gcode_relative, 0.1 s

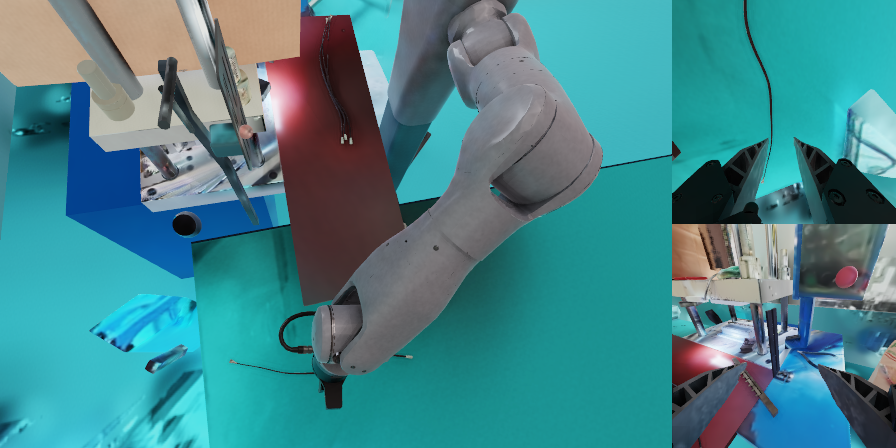R 249 -400 215, 88 37 -29, 38 -92 -3, 82. L 360 626 110, 18 21 -96, 14 96 24, 29. Camera 367 582 863, -12 -31 -94, -98 19 6

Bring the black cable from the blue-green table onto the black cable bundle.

T2 G91 G1 X-0.4 Y0.6 Z-3.5 A0.0 B0.0 C0.0 S29.9
